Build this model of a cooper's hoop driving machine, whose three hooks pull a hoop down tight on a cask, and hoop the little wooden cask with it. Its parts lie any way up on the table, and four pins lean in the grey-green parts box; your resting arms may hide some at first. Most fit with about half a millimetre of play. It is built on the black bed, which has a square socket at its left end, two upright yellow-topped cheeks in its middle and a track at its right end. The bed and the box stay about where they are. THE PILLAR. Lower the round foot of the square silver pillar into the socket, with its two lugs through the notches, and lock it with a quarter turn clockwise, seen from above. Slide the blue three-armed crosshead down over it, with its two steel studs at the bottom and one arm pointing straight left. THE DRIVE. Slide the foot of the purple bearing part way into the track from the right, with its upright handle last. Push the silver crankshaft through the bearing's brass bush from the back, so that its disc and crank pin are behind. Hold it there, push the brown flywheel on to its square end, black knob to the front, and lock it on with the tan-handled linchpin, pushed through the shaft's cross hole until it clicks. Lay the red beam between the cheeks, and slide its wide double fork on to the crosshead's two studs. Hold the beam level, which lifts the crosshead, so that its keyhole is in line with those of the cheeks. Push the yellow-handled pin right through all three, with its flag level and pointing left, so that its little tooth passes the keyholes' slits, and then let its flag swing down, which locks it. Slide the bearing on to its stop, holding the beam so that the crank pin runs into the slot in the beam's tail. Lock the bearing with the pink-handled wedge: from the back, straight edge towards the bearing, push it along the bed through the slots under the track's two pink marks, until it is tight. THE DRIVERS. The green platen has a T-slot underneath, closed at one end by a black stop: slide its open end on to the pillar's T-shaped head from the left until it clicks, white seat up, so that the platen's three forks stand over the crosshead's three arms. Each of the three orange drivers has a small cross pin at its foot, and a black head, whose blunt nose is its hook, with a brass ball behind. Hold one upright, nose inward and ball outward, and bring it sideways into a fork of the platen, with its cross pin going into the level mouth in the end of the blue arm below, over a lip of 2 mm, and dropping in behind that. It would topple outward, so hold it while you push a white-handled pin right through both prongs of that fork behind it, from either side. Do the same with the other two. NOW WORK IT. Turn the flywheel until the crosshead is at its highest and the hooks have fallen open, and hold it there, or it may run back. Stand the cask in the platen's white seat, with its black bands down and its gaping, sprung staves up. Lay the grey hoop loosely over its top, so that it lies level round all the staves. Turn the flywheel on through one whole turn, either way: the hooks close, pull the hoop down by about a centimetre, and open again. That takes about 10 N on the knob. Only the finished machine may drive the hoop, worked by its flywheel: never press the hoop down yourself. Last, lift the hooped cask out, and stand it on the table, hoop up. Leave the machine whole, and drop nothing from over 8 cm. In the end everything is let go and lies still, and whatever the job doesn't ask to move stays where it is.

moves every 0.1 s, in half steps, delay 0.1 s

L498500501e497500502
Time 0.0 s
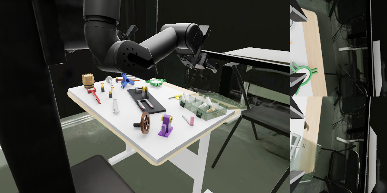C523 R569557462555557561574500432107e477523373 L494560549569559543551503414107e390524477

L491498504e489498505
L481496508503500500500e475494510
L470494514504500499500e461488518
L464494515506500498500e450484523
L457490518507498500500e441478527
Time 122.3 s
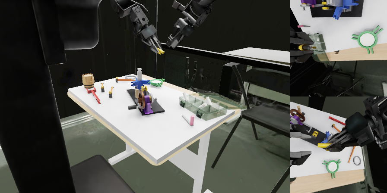C523 R530532488446581522569528567032e551454399 L517541500555580479578458546014e430444545

R490506510
R491506511497502502500
R495504506
hold
hold
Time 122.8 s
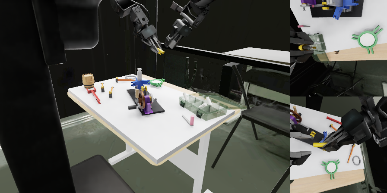C523 R528533491445581521570530565032e550455402 L517541500555580479578458546014e430444545

hold
R490516502
R480530507
R476538507
R476538507
R480532507
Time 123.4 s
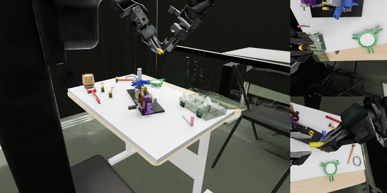C523 R525537492445581521570531565032e550457404 L517541500555581479578458546014e430444545

R483526504
R492514503499500498469
R497506500499500498469
R500502500500500500480
R502500499500500500487
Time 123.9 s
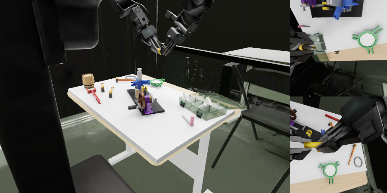C523 R521542493445581521570531565014e549460406 L517541500555581479579458546014e430444545

R502500499500500500487
R500500500500500500487
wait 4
L500500500500500500514
L500500500500500500514
L500500500500500500512
hold
hold
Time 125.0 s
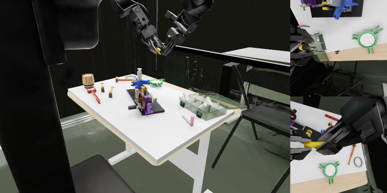C523 R521542493445581521570531565014e549460406 L517541500555581479579458546026e430444545

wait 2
L491486504
L480472507
L470456514
L464448515
R516510474499500498490 L448462510501500504500
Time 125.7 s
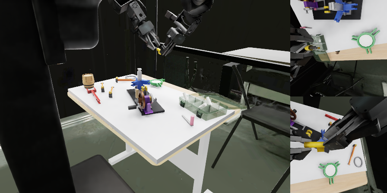C523 R521542493445581521570531565014e549460405 L513535501555581478579458545026e424440546

R531520451499500496490 L433480503501500509500
R526516460 L453494499500500507500
R520514462499500498490 L455504495499500506500
R524518451498498497490 L439514494499500508500
R535524439 L428516492500500510500
